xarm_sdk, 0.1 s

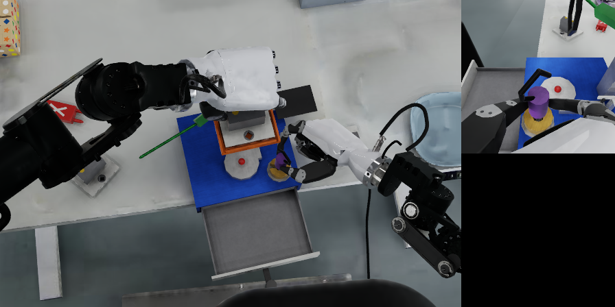R 393 -61 124, -17 87 -46, 98 19 -1, 18, tips -15 124 191, -16 171 200, -26 128 150, -48 134 144, -69 139 137. L 417 -1 304, -19 -6 -98, 18 -98 2, 51, tips 57 120 194, 59 192 202, 60 136 146, 80 139 136, 101 145 128. Camera 95 35 1181, 29 -1 -96, -5 -100 0
right.set_servo_cartesian([393.2, -61.3, 123.7, -178.7, -62.4, 99.8])
right.set_gripper_position(163)
right.move_thumb(-15.1, 124.1, 191.0)
right.move_index(-16.4, 170.8, 200.1)
right.move_middle(-26.3, 127.7, 149.8)
right.move_ring(-47.8, 134.2, 143.6)
right.move_little(-68.8, 139.5, 137.5)
left.set_servo_cartesian([416.7, -0.7, 304.2, 178.8, 11.2, 10.0])
left.set_gripper_position(448)
left.move_thumb(57.3, 119.9, 193.6)
left.move_index(59.4, 192.2, 201.7)
left.move_middle(59.8, 135.5, 146.3)
left.move_ring(79.8, 139.4, 136.4)
left.move_little(100.7, 144.7, 128.5)

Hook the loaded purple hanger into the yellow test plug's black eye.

right.set_servo_cartesian([390.7, -48.3, 129.8, -179.8, -62.4, 97.7])
right.set_gripper_position(0)
left.set_servo_cartesian([413.6, 2.2, 297.0, 179.9, 12.0, 10.2])
left.set_gripper_position(300)
left.move_thumb(57.3, 119.6, 193.6)
left.move_index(59.5, 191.8, 201.7)
